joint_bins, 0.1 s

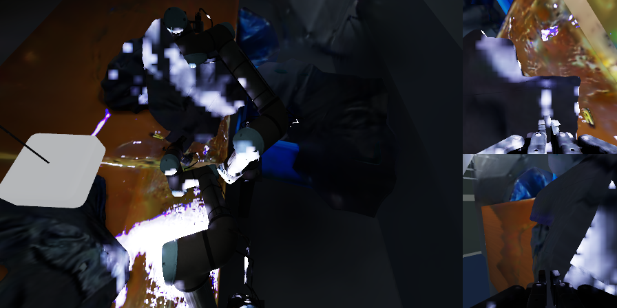R joints 45 -107 80 -110 -118 -59, 333 -703 665, 13 -80 -59, 4 60 -80, 9. L joints 21 -57 85 -172 -100 -39, 382 -384 253, 12 -80 -59, 62 52 -58, 9. Camera 72 310 1261, 3 -53 -85, -100 -5 0

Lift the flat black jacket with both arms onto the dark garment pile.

127 128 129 128 128 128 1 128 127 129 128 128 128 142
